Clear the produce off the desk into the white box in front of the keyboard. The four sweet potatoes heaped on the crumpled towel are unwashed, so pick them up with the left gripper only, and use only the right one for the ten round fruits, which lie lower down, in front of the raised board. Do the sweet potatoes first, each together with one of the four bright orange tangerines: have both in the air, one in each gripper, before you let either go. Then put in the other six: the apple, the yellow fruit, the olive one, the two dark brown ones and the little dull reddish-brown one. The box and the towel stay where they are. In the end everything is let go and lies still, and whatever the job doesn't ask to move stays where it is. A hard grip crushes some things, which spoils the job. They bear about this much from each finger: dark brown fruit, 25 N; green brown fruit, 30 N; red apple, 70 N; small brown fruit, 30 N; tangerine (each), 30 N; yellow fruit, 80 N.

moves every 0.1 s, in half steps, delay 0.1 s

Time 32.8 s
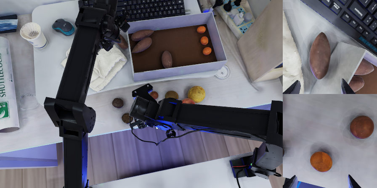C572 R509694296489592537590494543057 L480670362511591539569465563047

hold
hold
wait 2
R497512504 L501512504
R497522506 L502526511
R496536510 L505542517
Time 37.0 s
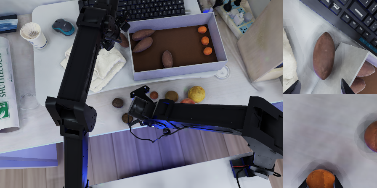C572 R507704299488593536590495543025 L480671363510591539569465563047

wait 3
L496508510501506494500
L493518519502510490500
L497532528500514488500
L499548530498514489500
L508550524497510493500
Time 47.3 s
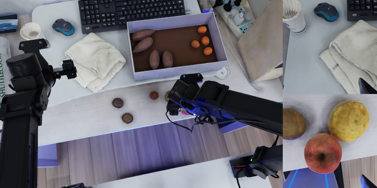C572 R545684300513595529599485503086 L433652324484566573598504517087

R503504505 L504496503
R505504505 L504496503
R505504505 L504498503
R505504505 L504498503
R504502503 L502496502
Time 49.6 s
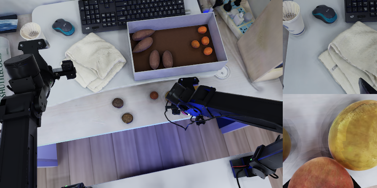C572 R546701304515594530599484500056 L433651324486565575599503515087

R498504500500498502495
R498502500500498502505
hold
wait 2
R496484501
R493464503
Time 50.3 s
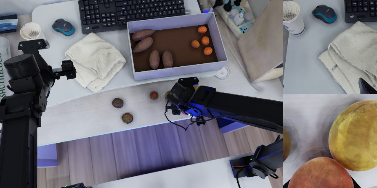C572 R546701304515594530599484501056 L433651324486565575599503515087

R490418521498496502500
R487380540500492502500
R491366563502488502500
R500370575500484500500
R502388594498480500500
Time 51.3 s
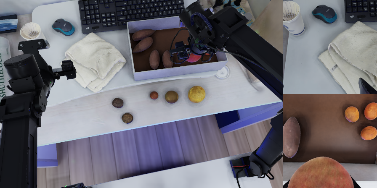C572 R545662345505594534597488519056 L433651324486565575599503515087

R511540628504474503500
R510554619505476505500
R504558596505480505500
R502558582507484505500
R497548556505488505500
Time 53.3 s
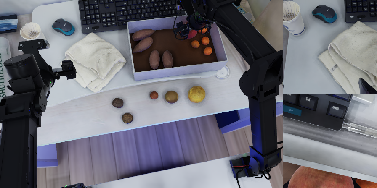C572 R549686379495593537592490538056 L433651324486565575599503515087

hold
R500498500500500500514
R500498500500500500512
R501480494500500498508
R504464490
R507430461504502501500
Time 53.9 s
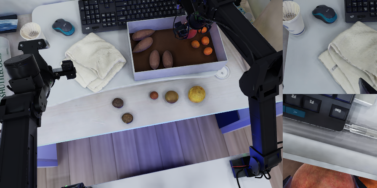C572 R548684379494593537592490538067 L433651324486565575599503515087

R509402435508506501500
R508402402513510504500
R508422380515512505500
R513460364515514507520
R515478365517514507520
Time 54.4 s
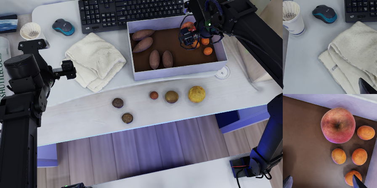C572 R549665357492590543593491535071 L433651324486565575599503515087

R518510367517516507512
R520532371517516507500
R524560380515516507500
R525574391515514509500
R525584415515514509500
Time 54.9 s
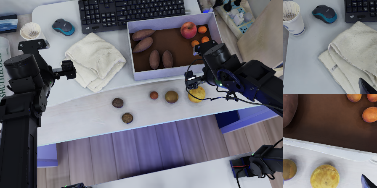C572 R553672323491584553596493527087 L433651324486565575599503515087

R523586433515514509500
R517564470511512504500
R509544495508508503500
R505518509508506501500
R505510505504504499500
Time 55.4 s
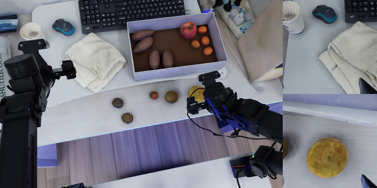C572 R557687310489581558597497522087 L433651324486565575599503515087

R507502505
R507502505
R508504503
R508504503
R508504503
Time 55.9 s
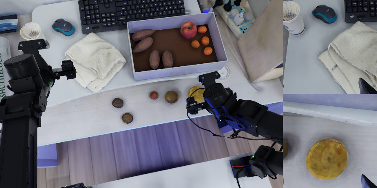C572 R557687311490580559598497521087 L433651324486565575599503515087

R504502501
hold
hold
hold
hold
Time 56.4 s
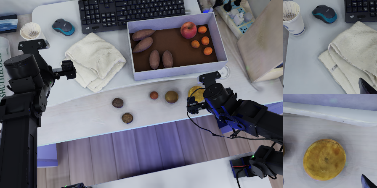C572 R557688311491580560598496520087 L433651324486565575599503515087

R499516508
R497532516
R494546525
R489552531
R487546528
R486536524
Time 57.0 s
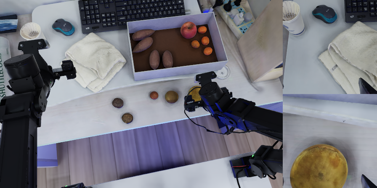C572 R557697315493580559598494519087 L433651324486565575599503515087

R489522516501498504470
R492516509502498502470
R493506505500498502481
R498504502500498500492
R498504500498498500494
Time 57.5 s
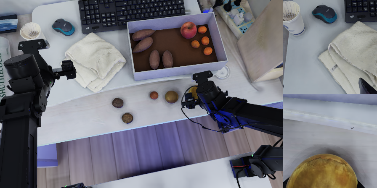C572 R556702318492579560598495519063 L433651324486565575599503515087

R498502500498498502494
R498502498498498502494
R496484497498496502504
R495466495
R489420502
R482384511502498500500
R480362521502496500500
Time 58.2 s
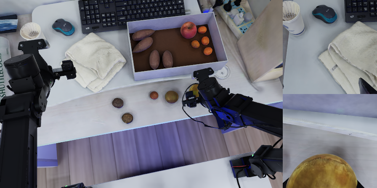C572 R555693318491580559598496521062 L433651324486565575599503515087

R484364522499494496500
R478384535497492495500
R472404546495490495500
R457448574495488495500
R446476594495486495500
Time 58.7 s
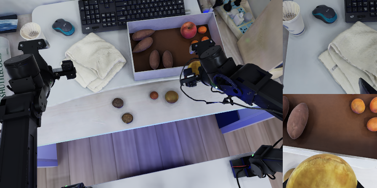C572 R547666329488581558596495526062 L433651324486565575599503515087

R439514611496484497500
R440532618498484498500
R444544614500484500500
R447544609502484502500
R456538594504486503500
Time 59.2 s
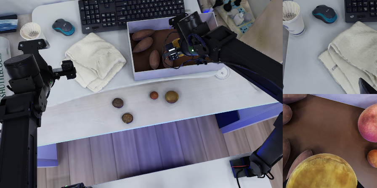C572 R534674355486584552593493536062 L433651324486565575599503515087

R460534582504486503500
R470530558504490503500
R479530541504494503500
R486518522
R489506516506498503500
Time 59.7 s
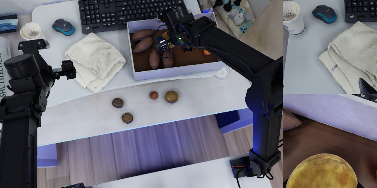C572 R528686368483585550590493542062 L433651324486565575599503515087

R492494513505498505500
R494494509
R497494506
R497492504
R497492504
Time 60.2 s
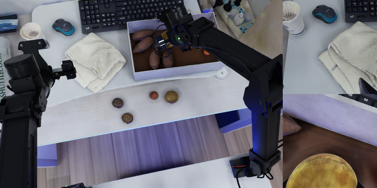C572 R528687370482584551590493543062 L433651324486565575599503515087

R497494504
R498494502
R498496502
R500496502
R500496502
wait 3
R500498500500500500514
R500498498500500498512
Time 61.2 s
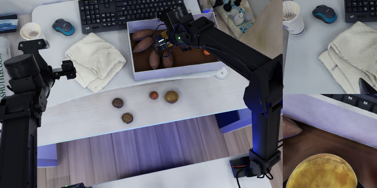C572 R527687370481583552590494543066 L433651324486565575599503515087

R503482494500500500508
R504470489
R505438456500502500500
R506416428502506500500
R504418393504508501500
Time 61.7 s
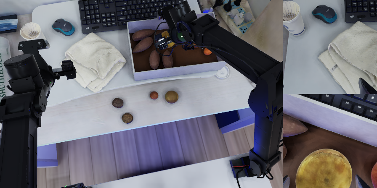C572 R528678366480582553590494543073 L433651324486565575599503515087

R505432375504510501500
R511456364504512501505
R513468362504514503505
R514506367506514503500
R515536373506516503500
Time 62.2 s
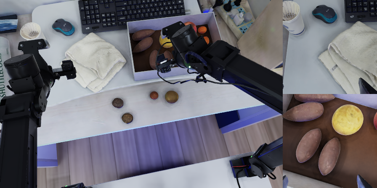C572 R528664336481579558592495538077 L433651324486565575599503515087

R519574386506514503500
R519592400507514505500
R521596424509512506500
R520590444509512508500
R514564476507510505500
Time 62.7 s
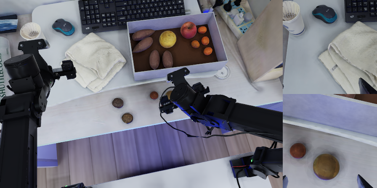C572 R532682310483576562594495533078 L433651324486565575599503515087

R507544495506508503500
R503522505504506501500
R508514501
R508506501
R508506499
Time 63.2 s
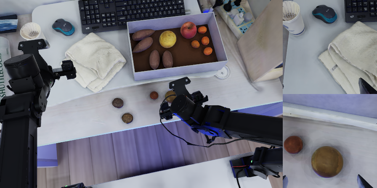C572 R533689308482574564595497530078 L433651324486565575599503515087

R510508500
R510508500
R508506499
R504504499
R502504498
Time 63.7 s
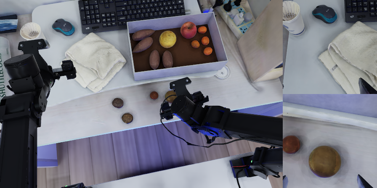C572 R533689308483574565596496529078 L433651324486565575599503515087

hold
hold
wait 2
R499514508
R495528515
R490542525
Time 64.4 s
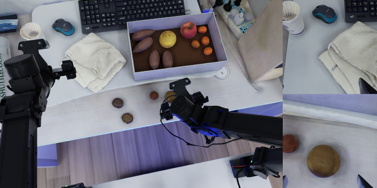C572 R534692309486575565596495527078 L433651324486565575599503515087

R483548530
R481542527501496504500
R482534523501496504500
R485520516501496504464
R488512510499496504464
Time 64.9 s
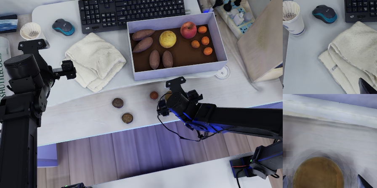C572 R532702314486574565596494527072 L433651324486565575599503515087

R491502505499498504476
R495502503500498502493
R494500501499498504495
R494500501499498504495
R496500501500498502495
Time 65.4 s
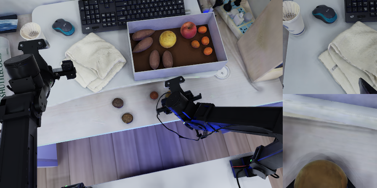C572 R532703315485574565596495528047 L433651324486565575599503515087

R496500501500498502505
R496500501
R496500499
hold
hold
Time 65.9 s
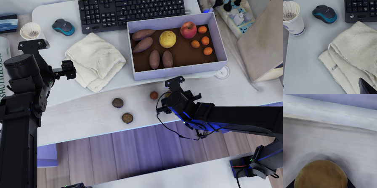C572 R532703315484574566596495528047 L433651324486565575599503515087

R496482497
R497464495
R492418499494500499500
R489380506492502497500
R497360520485506493500
R511362528478508488500
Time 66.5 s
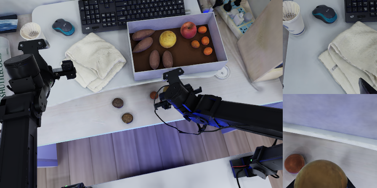C572 R528686316482576562595498530047 L433651324486565575599503515087

R531386546466510484500
R543406560459510481500
R557458572446510481500
R564488578442510484500
R566534568443510490500
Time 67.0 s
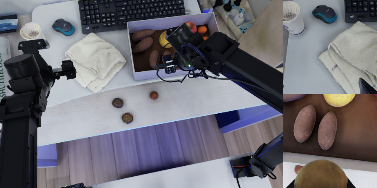C572 R534663337494594535598499520047 L433651324486565575599503515087

R562562555446510495500
R542580529460506499500
R526584513471504501500
R508568499484502501500
R502558498492500501500
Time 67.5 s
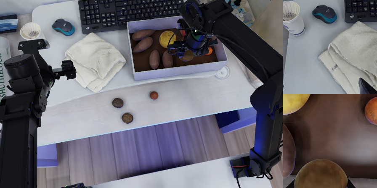C572 R543680346497600507599502513047 L433651324486565575599503515087

R503538496
R500522498
R502506498
hold
R503498496
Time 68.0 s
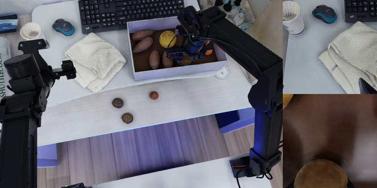C572 R543687346497600505599503513047 L433651324486565575599503515087

R503498496
R503498496
R503498496
R503498496
R503498496
R502498498
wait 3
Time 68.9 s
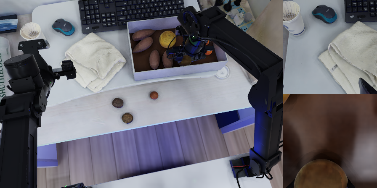C572 R543688346497600504599502513047 L433651324486565575599503515087

hold
R500498500500500500514
R500498500500500500512
R500480502502500500508
R500462502
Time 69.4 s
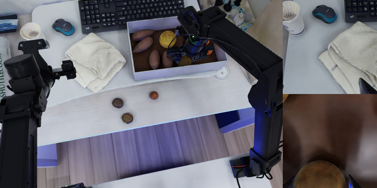C572 R543687346497600504599502513058 L433651324486565575599503515087

R491426494506498501500
R482398485508494501500
R452402459512490500500
R429426437511488498500
R403462413509488495510
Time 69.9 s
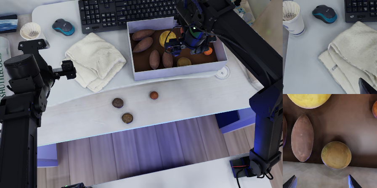C572 R537669342495599511598503519058 L433651324486565575599503515087

R393484403511488496510
R393504399512490498506
R395518401512492500500
R400538406512494500500
R402552406514494500500
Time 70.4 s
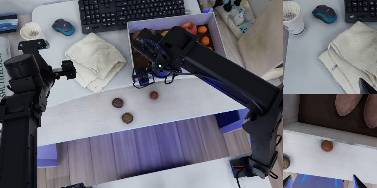C572 R511667317496598518595498532067 L433651324486565575599503515087

R410576410514494500500
R413588412514492502500
R429592427511494504500
R441592439511496504500
R463572469510500504500
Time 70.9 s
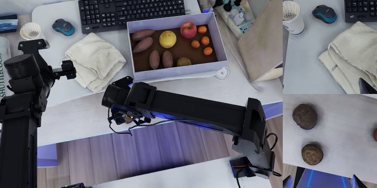C572 R493685295494597525591495541067 L433651324486565575599503515087

R478552488508502503500
R489524504506504503500
R495512505
R497506504
R500506502
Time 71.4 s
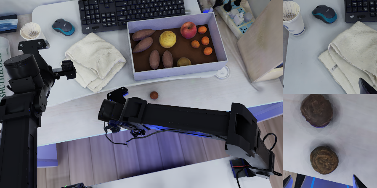C572 R489693292492596528591495541067 L433651324486565575599503515087

R500506502
R500506502
R500504502
hold
hold
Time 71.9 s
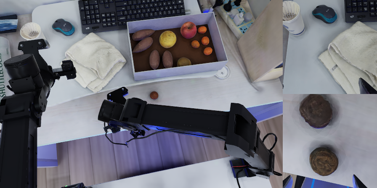C572 R489694292493595529591495540067 L433651324486565575599503515087

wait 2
R497518504
R495536505
R497548508
R496548511
R494534511500500502495
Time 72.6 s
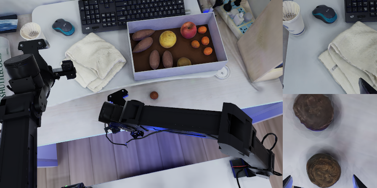C572 R488700292493595529592494540067 L433651324486565575599503515087

R495524507500498502495
R497510504500498500490
R500504502498498500490
R502500500498500500490
R500500500498500500490
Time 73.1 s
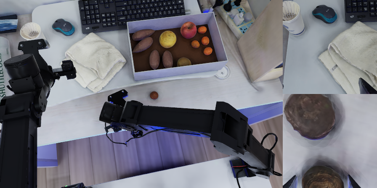C572 R488705294493595530592494540055 L433651324486565575599503515087

R500500500498500500490
R500498500498498500490
R502500498498498500490
R500500498498500500491
R500500498500500500494
